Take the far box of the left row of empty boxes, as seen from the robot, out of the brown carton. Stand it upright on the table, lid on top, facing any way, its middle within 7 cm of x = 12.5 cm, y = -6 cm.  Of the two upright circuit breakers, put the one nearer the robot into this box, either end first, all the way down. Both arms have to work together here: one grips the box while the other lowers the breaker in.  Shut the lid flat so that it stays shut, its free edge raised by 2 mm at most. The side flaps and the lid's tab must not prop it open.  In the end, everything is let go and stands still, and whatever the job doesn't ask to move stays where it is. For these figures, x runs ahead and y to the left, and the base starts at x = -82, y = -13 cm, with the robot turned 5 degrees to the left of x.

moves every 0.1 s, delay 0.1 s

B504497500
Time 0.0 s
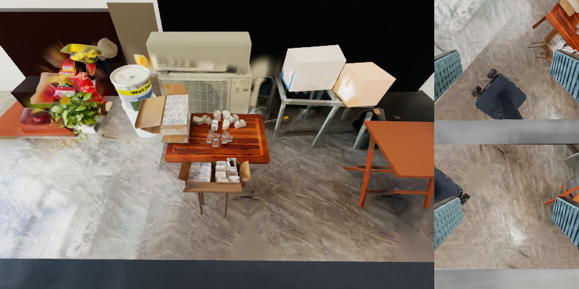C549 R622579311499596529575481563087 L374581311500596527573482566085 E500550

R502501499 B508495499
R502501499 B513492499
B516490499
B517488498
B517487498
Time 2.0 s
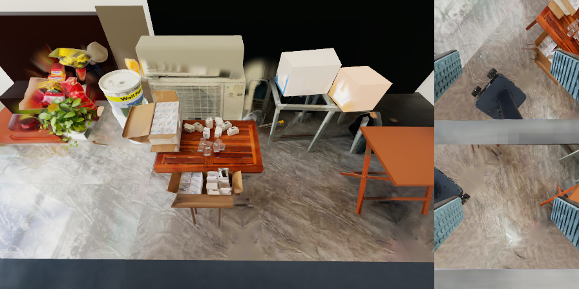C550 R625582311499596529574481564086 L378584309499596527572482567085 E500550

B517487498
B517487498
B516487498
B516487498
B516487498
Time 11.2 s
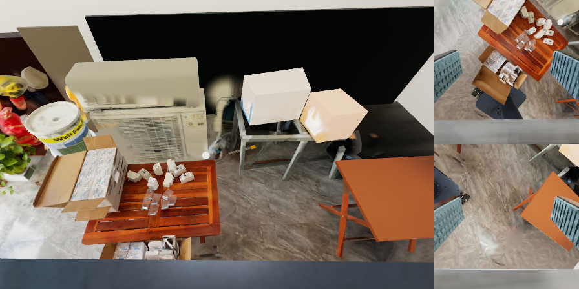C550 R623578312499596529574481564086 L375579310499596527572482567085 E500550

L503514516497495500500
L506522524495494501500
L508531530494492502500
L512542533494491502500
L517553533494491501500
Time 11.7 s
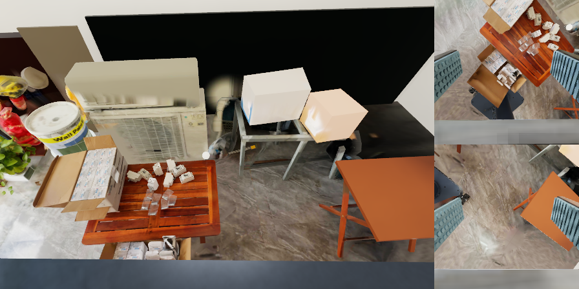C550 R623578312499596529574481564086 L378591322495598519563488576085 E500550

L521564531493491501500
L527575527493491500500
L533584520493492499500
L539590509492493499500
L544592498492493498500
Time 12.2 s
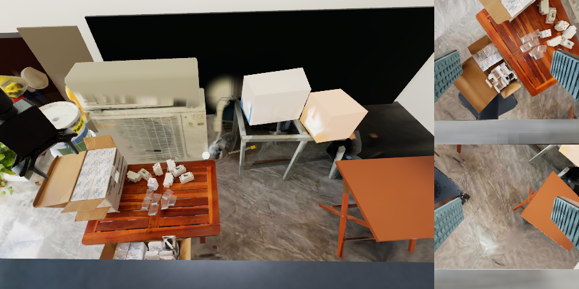C550 R623578312499596529574481564086 L392628336493600507548497587085 E500550

L547591488492494497500
L548587479492495496500
L548579472493495495500
L544567469494495496500
L537553470494496496500
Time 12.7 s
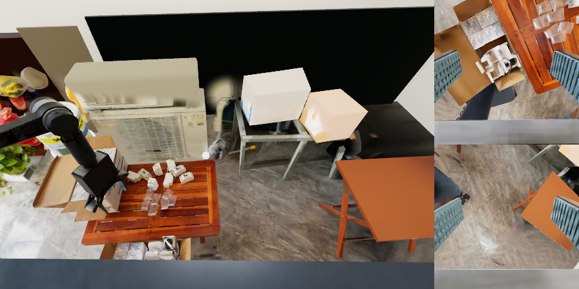C550 R623578312499596529574481564086 L416673328499600493537506593085 E500550

L529538475496497497500
L517522484498498498500
L507508494
L501502499
hold
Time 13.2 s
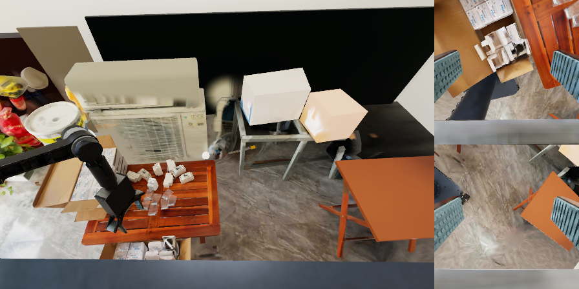C550 R623578312499596529574481564086 L426687319504599488534510594085 E500550

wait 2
R500500502
R498499507500499500500
R495500514499497500500
R492501521499495499500
R489502528499494499500
R484504535499492500500
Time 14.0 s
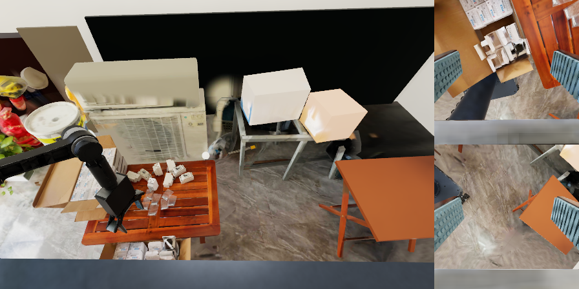C550 R621578319498596528571482568086 L426687319504599488534510594085 E500550

R479508541499491500500
R474512545498491500500
R467518549498489500500
R460525551498488500500
R452532552498488501500
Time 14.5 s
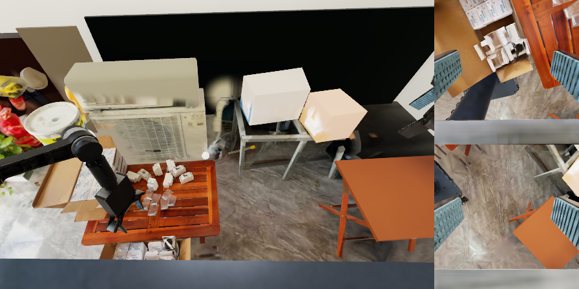C550 R607584343493596525558483580086 L426687319504599488534510594085 E500550

R444540552498487502500
R437548549497486503500
R430556544497486504500
R423563537498487505500
R417569528498487505500
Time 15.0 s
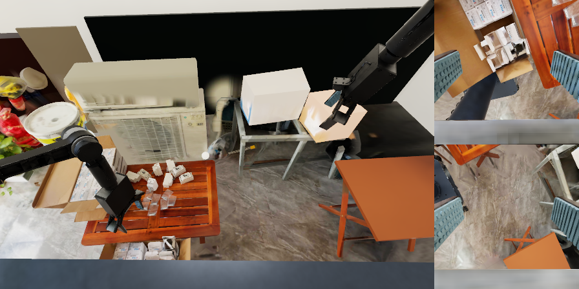C550 R575607369482596519538489592086 L426687319504599488534510594085 E500550

R412573518498487506500
R408575509498488507500
R407575498497489507500
R406573487498489508500
R407569478498490508500
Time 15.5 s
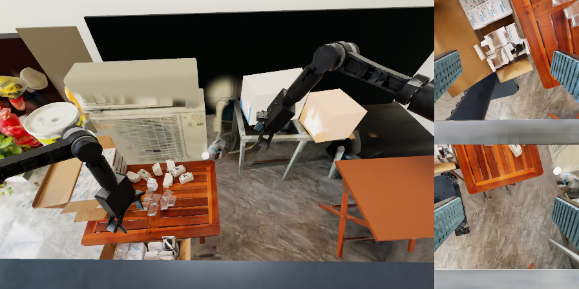C550 R528644375466594511518495598086 L426687319504599488534510594085 E500550

R411563470498492508500
R414556464498493508500
R420549460499493508500
R426541458499494508500
R434533459499496507500
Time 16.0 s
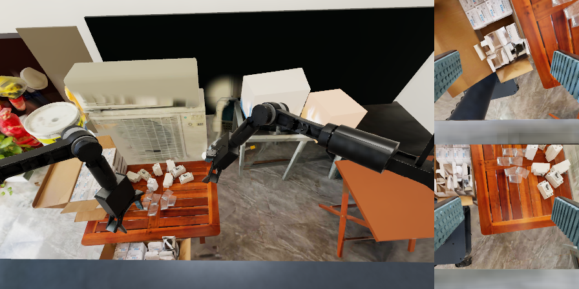C550 R485674360452588503504498600086 L426687319504599488534510594085 E500550

R443526461499497506500
R453520465499497505500
R463514471499498504500
R473509479500498503500
R484505488
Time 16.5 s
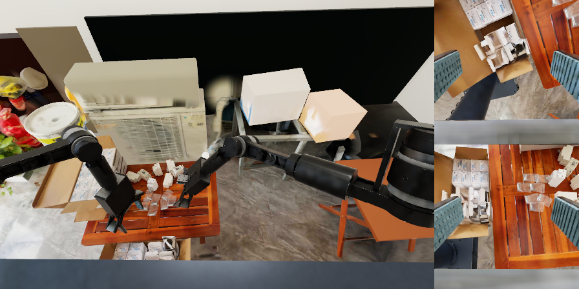C550 R460685343444583500499500600086 L426687319504599488534510594085 E500550

R494502495
hold
hold
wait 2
R498505500499500502476 L500505500499496501484
R496511500499500503476 L500510500499491501485
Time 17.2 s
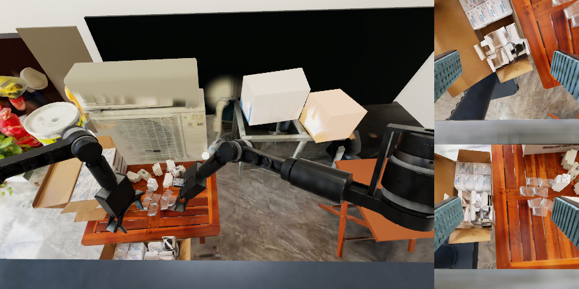C550 R457686341443582499498499600083 L426687319504599488533510594084 E500550

R494513500500501503482 L501511499500490501488
R495509499 L500508499500493501500
R496509499500500502506 L501509499500493501500
R495512499500500503500 L501511499499491501500
R493513499499501503500 L501511499499490501500
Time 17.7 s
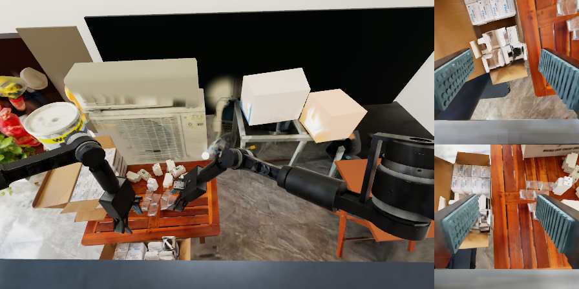C550 R455692341439579500498499600060 L426692319504599488517511598067 E500550

R495509498 L501508500500493501500
R495509498499500502500 L500509500500493501500
R494512500499499503500 L501511499499491501500
R494515501499500503500 L501513499500490501500
R496511500 L500510500500493501500
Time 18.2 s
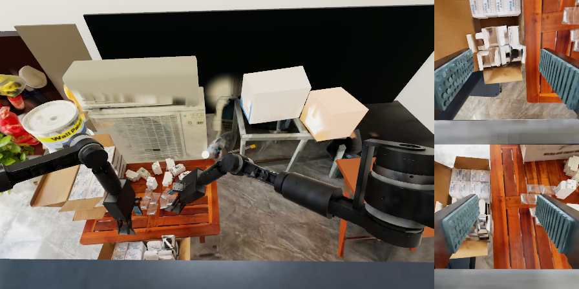C549 R455696342435576501501500600060 L430696319504599488502512599067 E500550

R496511500500500502500 L500510500500493501500
R495512500500500503500 L501511500499491501500
R495515500500500503500 L500513499499490501500
R497511500 L500509499500493501500
R496511500500500502500 L502510500500493501500
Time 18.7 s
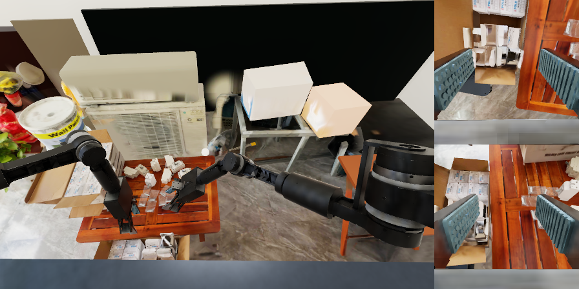C549 R449692338432573500500500600060 L426691315504599488485513598067 E500550

R495512500500500503500 L501511500500490501500
R495515500500500503500 L500513500500490501500
R496511500 L500510500499493501500
R496511500500500502500 L501510499499493501500
R495512500500500503500 L501511499500491501500
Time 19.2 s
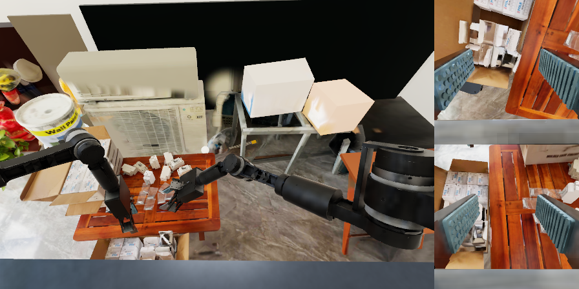C550 R447691337429570500500499600060 L427690315503599488469513594067 E500550

R495515500500500503500 L501513499500490501500
R496511500 L500510500500493501500
R496511500499500502500 L500510500500493501500
R494512499499500503500 L500511500499491501500
R494515500500500503500 L500513500499490501500
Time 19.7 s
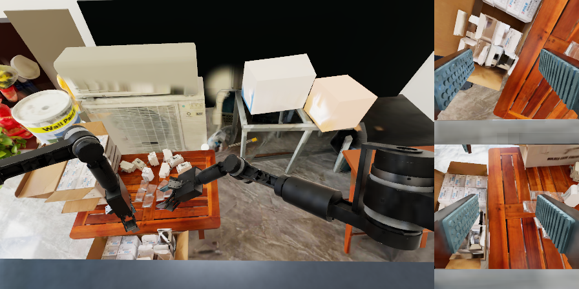C550 R450688340426567500500499600060 L433687317504599488454512588067 E500550

R496510500 L501510500500493500500
R496510500500500502500 L501510499500493501500
R495512500500500503500 L500511499499491501500
R495515500500500503500 L500513500500490501500
R497511500 L500510500500493501500
